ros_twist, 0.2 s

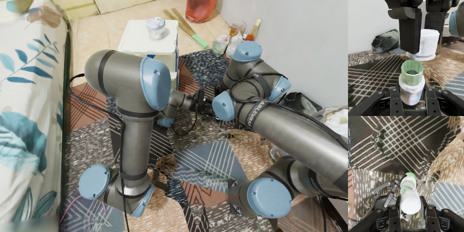R 377 -181 170, -1 0 -100, -84 -55 1, 38. L 386 -194 79, -14 -95 -29, -99 15 0, 38. Camera -20 -12 790, 47 8 -88, 9 -100 -4

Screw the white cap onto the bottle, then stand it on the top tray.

right_twist: {linear: {x: 0.032, y: -0.033, z: -0.055}, angular: {x: 0.00, y: 0.00, z: 0.22}}
right_gripper: {position: 0.000}
left_twist: {linear: {x: 0.000, y: 0.000, z: 0.000}, angular: {x: 0.00, y: 0.00, z: 0.00}}
left_gripper: {position: 0.000}
